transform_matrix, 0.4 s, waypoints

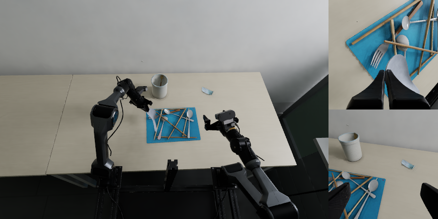R 252 -233 245, 87 23 -44, 26 -97 1, 100. L 369 121 94, -16 -48 -86, -36 -78 51, 3. Camera -188 39 1046, 51 -2 -86, 0 -100 2
right matrix: 0.420 0.260 0.869 0.252 0.118 -0.965 0.232 -0.233 0.900 0.005 -0.436 0.245; gripper: 0.100
left matrix: 0.918 -0.363 -0.156 0.369 -0.392 -0.782 -0.484 0.121 0.054 0.506 -0.861 0.094; gripper: 0.003

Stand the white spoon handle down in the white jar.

right matrix: 0.419 0.260 0.870 0.251 0.117 -0.966 0.232 -0.233 0.900 0.004 -0.435 0.245
left matrix: 0.884 -0.468 0.009 0.386 -0.412 -0.787 -0.459 0.122 0.222 0.402 -0.888 0.139; gripper: 0.000
